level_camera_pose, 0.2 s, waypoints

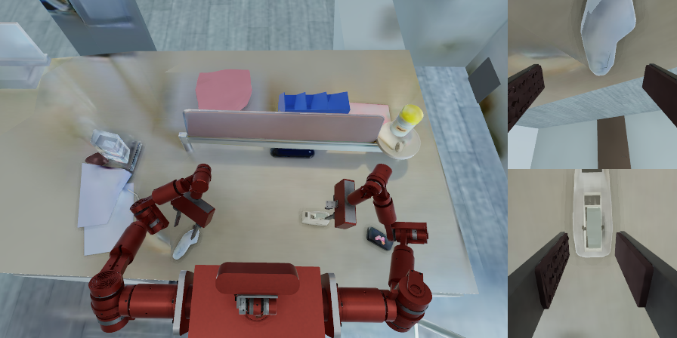R 290 1103 302, -21 98 2, 11 1 99, 36. L -279 1112 238, -34 80 -49, 82 0 -57, 79. Camera 1213, -1 91 41, 100 1 0
R573776326479598502511501599036 L430778310466580451582500443079

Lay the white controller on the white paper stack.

L431779309466580451582500443074
